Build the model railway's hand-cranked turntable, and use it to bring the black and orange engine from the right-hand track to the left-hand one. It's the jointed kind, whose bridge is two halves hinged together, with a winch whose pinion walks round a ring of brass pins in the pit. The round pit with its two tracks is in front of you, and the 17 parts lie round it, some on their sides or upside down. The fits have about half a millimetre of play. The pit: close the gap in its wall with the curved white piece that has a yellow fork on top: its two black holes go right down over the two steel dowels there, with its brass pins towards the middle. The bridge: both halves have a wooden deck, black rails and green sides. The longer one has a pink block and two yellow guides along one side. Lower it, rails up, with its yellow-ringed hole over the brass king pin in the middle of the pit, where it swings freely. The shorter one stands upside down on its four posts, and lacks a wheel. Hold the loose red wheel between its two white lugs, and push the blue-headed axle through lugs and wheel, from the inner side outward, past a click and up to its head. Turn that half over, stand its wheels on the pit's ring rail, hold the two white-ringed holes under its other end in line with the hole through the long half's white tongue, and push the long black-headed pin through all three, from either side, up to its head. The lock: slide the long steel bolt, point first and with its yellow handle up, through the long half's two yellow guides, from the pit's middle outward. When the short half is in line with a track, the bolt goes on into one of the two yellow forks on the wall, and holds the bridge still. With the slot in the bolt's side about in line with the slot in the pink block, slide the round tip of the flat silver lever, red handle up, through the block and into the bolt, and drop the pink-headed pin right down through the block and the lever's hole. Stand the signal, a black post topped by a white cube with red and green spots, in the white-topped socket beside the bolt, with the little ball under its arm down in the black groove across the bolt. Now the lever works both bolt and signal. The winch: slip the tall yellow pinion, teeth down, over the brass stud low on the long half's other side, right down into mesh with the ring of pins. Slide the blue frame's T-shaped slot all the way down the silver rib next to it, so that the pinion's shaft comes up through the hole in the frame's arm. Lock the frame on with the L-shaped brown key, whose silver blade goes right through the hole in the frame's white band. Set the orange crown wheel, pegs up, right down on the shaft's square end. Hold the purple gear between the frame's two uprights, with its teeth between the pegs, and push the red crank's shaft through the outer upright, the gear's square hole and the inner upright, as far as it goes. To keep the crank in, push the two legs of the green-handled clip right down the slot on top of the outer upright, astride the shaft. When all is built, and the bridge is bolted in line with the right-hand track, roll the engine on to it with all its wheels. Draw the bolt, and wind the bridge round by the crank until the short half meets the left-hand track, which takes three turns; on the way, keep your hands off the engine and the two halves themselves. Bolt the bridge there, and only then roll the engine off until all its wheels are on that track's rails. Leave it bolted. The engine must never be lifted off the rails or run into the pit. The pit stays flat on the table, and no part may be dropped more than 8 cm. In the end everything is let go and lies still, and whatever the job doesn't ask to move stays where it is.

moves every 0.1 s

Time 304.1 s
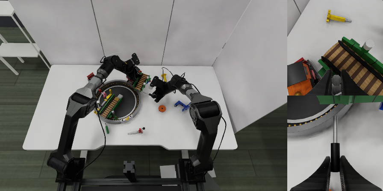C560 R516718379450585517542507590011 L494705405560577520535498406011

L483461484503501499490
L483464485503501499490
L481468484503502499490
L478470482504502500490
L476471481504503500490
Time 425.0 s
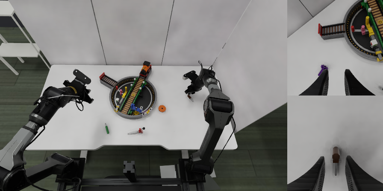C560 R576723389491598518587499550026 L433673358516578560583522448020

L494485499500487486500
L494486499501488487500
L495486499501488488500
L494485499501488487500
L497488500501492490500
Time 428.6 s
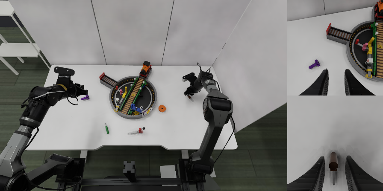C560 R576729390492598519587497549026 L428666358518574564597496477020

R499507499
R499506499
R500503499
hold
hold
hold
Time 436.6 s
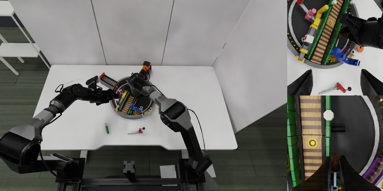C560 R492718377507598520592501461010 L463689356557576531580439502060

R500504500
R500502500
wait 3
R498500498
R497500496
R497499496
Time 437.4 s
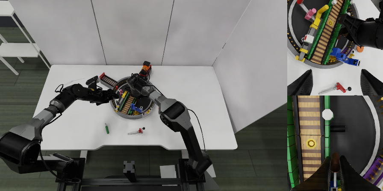C560 R493719377507598519592501460010 L463689356557576531580439502060

R499499497
R498498498
R498498498
R497497498
R498497498
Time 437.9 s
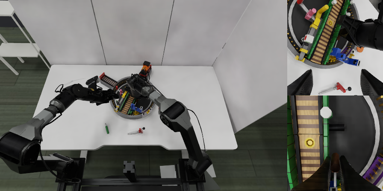C560 R492720377508598519592500460010 L463689356557576531580439502060

R498497498
R499497498
R498497498
R498497497
R498498496
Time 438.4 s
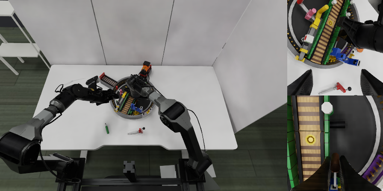C560 R492720376507598519592501460010 L463689356557576531580439502060

R498498495
R499499497
R500499498
hold
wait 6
R500500498
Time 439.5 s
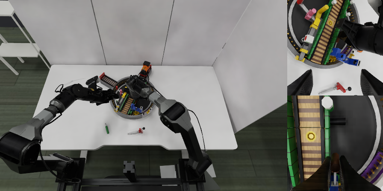C560 R491719375507598519592501460010 L463689356557576531580439502060

R499500496
R498500494
R498500494
R499500496
R500500498
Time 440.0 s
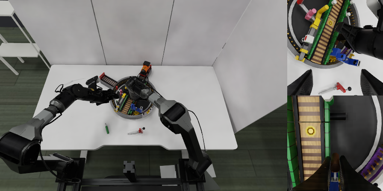C560 R491719373507598519592501460010 L463689356557576531580439502060

hold
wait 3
R499500497
R498500494
R498500494
R498500493
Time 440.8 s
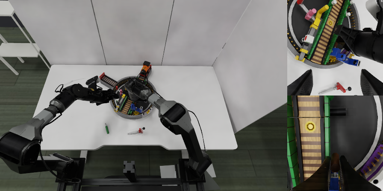C560 R490719371507598519592501460010 L463689356557576531580439502060

R498500493
R499500495
R500500497
hold
hold
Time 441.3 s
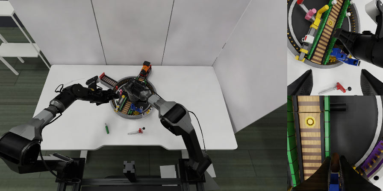C560 R489719369507598519592501460010 L463689356557576531580439502060

hold
hold
R500500499500500499514
R500500499500500499514
R500500500500500500511
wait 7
R498491493
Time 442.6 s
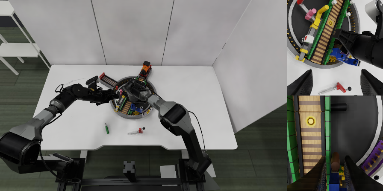C560 R489719369507598520592501460023 L463689356557576531580439502060

R495482486
R496470484502499501500
R497462483502498502500
R500460485503498503500
R508460490504497504500
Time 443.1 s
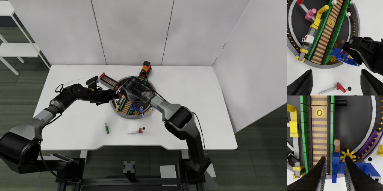C560 R488705364503597524592507462023 L463689356557576531580439502060

R514461494505495504500
R517461497505493505500
R513473500504494504500
R516474501504494503500
R519472500506493504500
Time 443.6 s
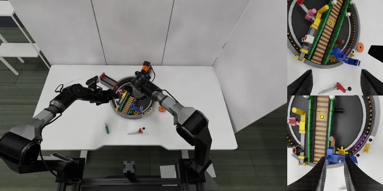C560 R494691363496595530594513470023 L463689356557576531580439502060

R521466500507491505500
R515473502506493505500
R516473502507493504500
R519473501509492504500
R524469501510491504500
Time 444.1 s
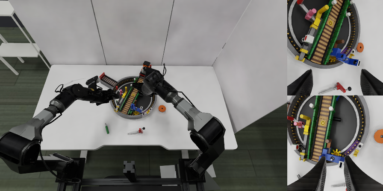C560 R503679362488592538596520481023 L463689356557576531580439502060

R517475502508493504500
R518475501509493503500
R522475500511492502500
R527471499513491502500
R520476501510493502500
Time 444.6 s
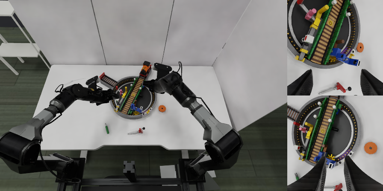C560 R514668361482585549597525493023 L463689356557576531580439502060

R520477500511493500500 L507500502500502502500
R524477499512492499500 L514500503501505504500
R530474498514492499500 L519499505502507505500
R521480500511494500500 L514499503502505504500
R522482498512494498500 L521504505502507506500
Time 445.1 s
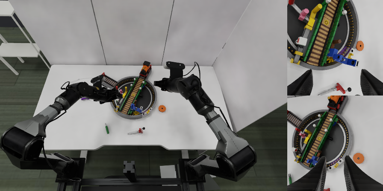C560 R525659359478578559597523505023 L468689357556578528582443497060

R526483497513494496500 L529509506502509509500
R531481496514494495500 L535511508502511511500
R532483496514494494500 L537513508503511512500
R531488495513495493500 L537515508504510512500
R532492494513495492500 L539516508505510512500
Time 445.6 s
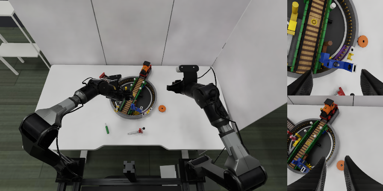C560 R538654356480569570598513515023 L482696360548585522588455483060

R522494497510496494500 L528511506504507509500
R516499499507497495500 L528512506505507508500
R513504499504498495500 L530513506506507509500
R515508498503498495500 L537516506507508510500
R511506499503499496500 L528512505505506507500
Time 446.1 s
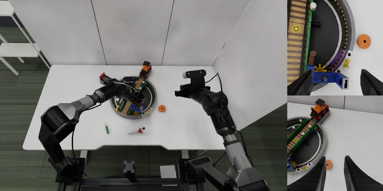C560 R546656353484567573598503518023 L495703361539589523590468471060

R506505501502499498500 L528512505506505507500
R502506502501499499500 L531514505507505507500
R502508503500499499500 L537517505509506508500
R501506503 L528512503507505506500
R500501503 L528512503508504505500
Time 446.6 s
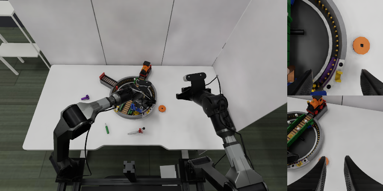C560 R548660352485568572598501519023 L507711362532591526590479463060

R499498504 L531513504509504505500
R499497504 L538517504510505505500
R499497504 L529512502508504504500
R499497503 L528513501508504504500
R499498503 L529513502509503503500
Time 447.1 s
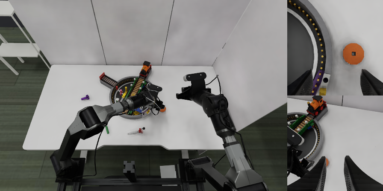C560 R548659353485567573598501519023 L519719363528590533589489456060

R499499502 L531514502510504503500
L525511501508503502500
L520509501506502501500
L516507502505502501500
L514506502505502501500
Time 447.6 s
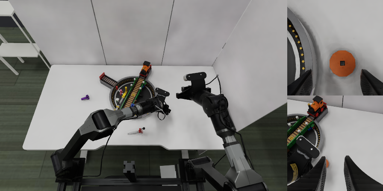C560 R548659353485567573598501520023 L527726363526588539588495453060

L512505502505502501500
L510502501504501500500
L508501502503501499500
L507501503
L506502503
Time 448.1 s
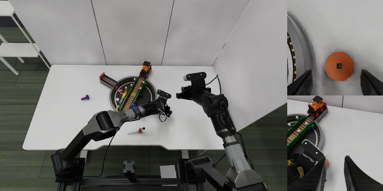C560 R548659353485567573598501520023 L529730363525588540588497452060

L507502504503501498500
L507500505503501498500
L506498504503501498500
L506495504502501498500
L506493504502501498500
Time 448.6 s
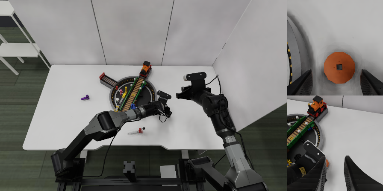C560 R548659353485567573598501520023 L529732363524588541588498452060

L506493503502501498500
L504494503
L503495502
L503496502
L503496502
L503496502
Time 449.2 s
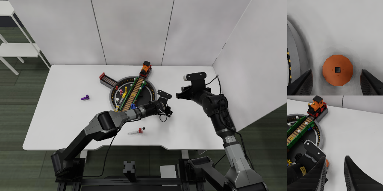C560 R548659353485567573598501520023 L530731364526588541588497452060

L502497501
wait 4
L501506501
L502510503501499500500
L502513503
L501512502
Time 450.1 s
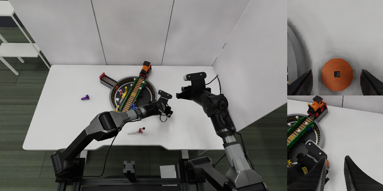C560 R548659353485567573598501520023 L531733365526587543587498451060

L501510502
L502509502
L502510502
L501511503500498500500
L500509502
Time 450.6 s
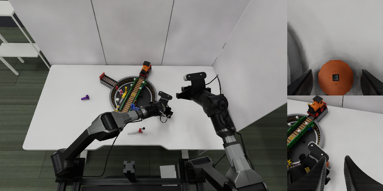C560 R548659353485567573598501520023 L532736365526587543587498451060

L500507502
L500506502
L500505501
L500504501
L499503501
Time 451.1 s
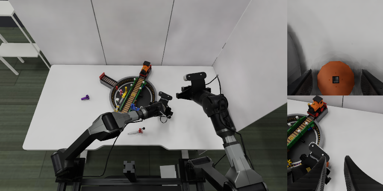C560 R548659353485567573598501520023 L532737366526586543588498452060

L499503501
L499503501
L499503501
L499502501
hold
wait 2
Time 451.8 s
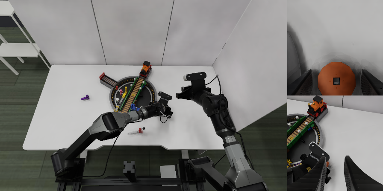C560 R548659353485567573598501520023 L532738366525586543588498452060

hold
hold
L499501499500500500460
L499501499500500500460
L499501499500500500460
L499501499500500500460
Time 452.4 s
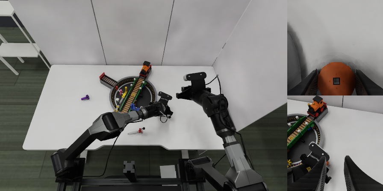C560 R548659353485567573598501520023 L532738366526586543588498453045

L499501499500500500460
L499501499500500500460
hold
hold
hold
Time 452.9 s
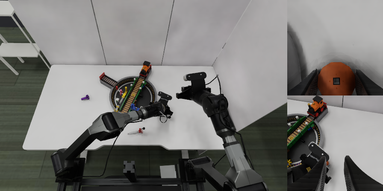C560 R548659353485567573598501520023 L532738366526586544588497453045

hold
R496504501496504506539 L499490499
R492507503493507512539 L499480499
R490509503491509516525 L496466500498499498490
R490507502491508516506 L496454501497499495490
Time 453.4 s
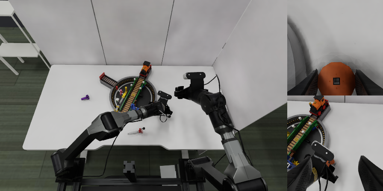C560 R546662354482570570598513513061 L531733366525587543588497454045

R492505502492508514500 L496450502497499493490
R492504502493508514500 L490452503494499492490
R492504502493508514500 L484455502491498491490
R493503502493507513500 L483458502489498491490
R492505502491508514500 L481458502487498489490
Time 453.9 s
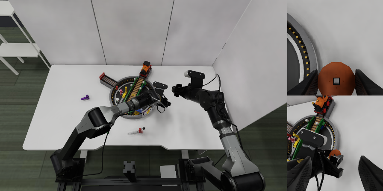C560 R542665356476572565595532500062 L526716367534587535589482458045

R491505502490509516500 L479458502485499487490
R493503501492508513500 L485468500488500489490
R492503501492508513500 L486470499488501488490
R491504502490509514500 L485471498487502486490
R489506503488511517500 L483470499484502483490
